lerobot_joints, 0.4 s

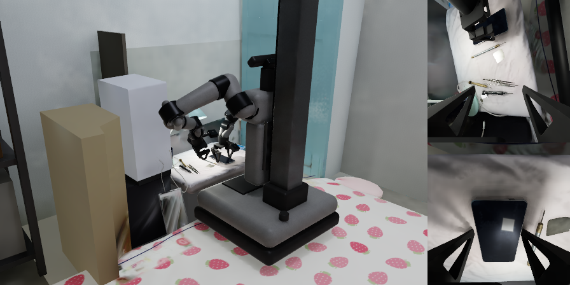R joints -48 38 -67 -83 -60 -46 -52, 408 -130 80, 0 0 -100, -4 100 0, 89. L joints -45 65 -75 -131 -5 28 -26, 359 70 182, 30 -44 -85, -91 14 -39, 89. Camera -1073 1162 894, 72 -60 -34, -64 -77 0
{"right_j1.pos": -48.1, "right_j2.pos": 38.0, "right_j3.pos": -66.7, "right_j4.pos": -83.5, "right_j5.pos": -59.7, "right_j6.pos": -46.4, "right_j7.pos": -52.0, "right_grip.pos": 99, "left_j1.pos": -45.1, "left_j2.pos": 65.1, "left_j3.pos": -74.9, "left_j4.pos": -131.0, "left_j5.pos": -4.5, "left_j6.pos": 28.5, "left_j7.pos": -26.4, "left_grip.pos": 99}

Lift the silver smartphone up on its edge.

{"right_j1.pos": -47.5, "right_j2.pos": 37.9, "right_j3.pos": -66.6, "right_j4.pos": -83.3, "right_j5.pos": -60.1, "right_j6.pos": -45.9, "right_j7.pos": -51.9, "right_grip.pos": 71, "left_j1.pos": -45.1, "left_j2.pos": 65.1, "left_j3.pos": -74.9, "left_j4.pos": -131.0, "left_j5.pos": -4.5, "left_j6.pos": 28.5, "left_j7.pos": -26.4, "left_grip.pos": 99}
